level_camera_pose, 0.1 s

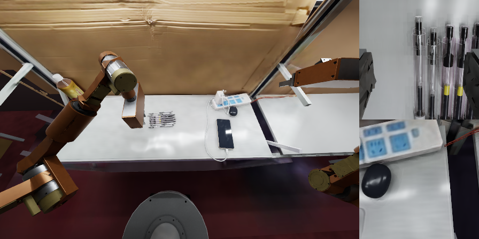R 398 266 284, 1 81 58, 100 0 -1, 84. L -163 454 250, 0 100 0, -10 0 100, 32. Base. Camera 558, 1 88 48, 100 -1 0
R600567321501581558600500499084 L459613313500600500490500600032 B500500500

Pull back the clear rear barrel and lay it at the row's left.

L459615312500600500490500600032
